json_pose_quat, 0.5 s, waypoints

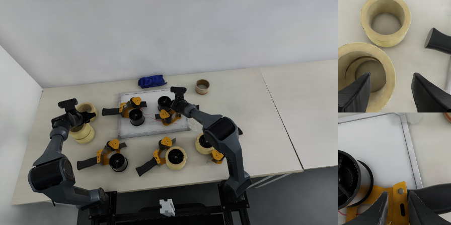R 449 -108 88, 51 -9 -86, -19 -98 -1, 23. L 374 386 157, 47 11 -88, 22 -98 0, 46. Camera -114 -22 1001, 50 -3 -87, -9 -100 -2
{"right": {"position": [0.449, -0.108, 0.088], "rotation": [0.020, 0.959, -0.094, 0.265], "gripper": 0.023}, "left": {"position": [0.374, 0.386, 0.157], "rotation": [0.029, -0.963, -0.106, -0.245], "gripper": 0.046}}

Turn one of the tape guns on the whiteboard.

{"right": {"position": [0.447, -0.107, 0.081], "rotation": [0.028, 0.961, -0.083, 0.262], "gripper": 0.000}}
